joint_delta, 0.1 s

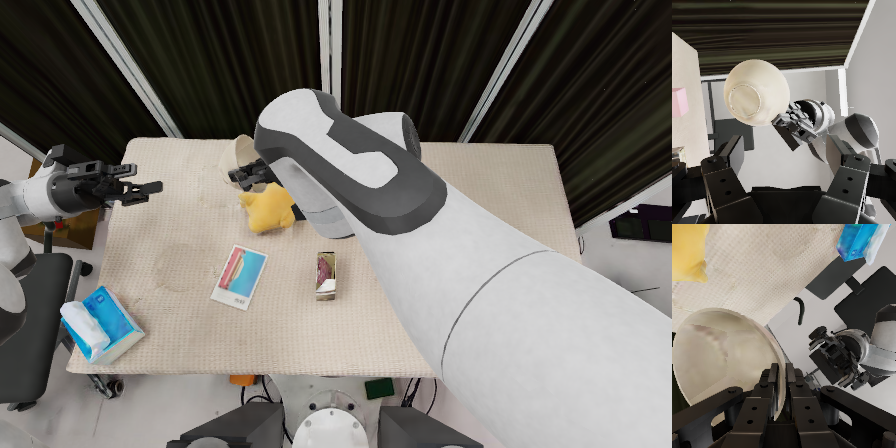R joints 22 10 11 -119 79 143 61, 528 181 305, 14 81 -57, -74 47 48, 5. L joints 31 39 11 -102 -75 57 11, 523 363 281, 14 -97 18, -6 18 98, 65. Camera 220 7 871, 36 0 -93, 3 -100 1

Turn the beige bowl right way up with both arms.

R524539506529452553477495 L521478518509515480463500
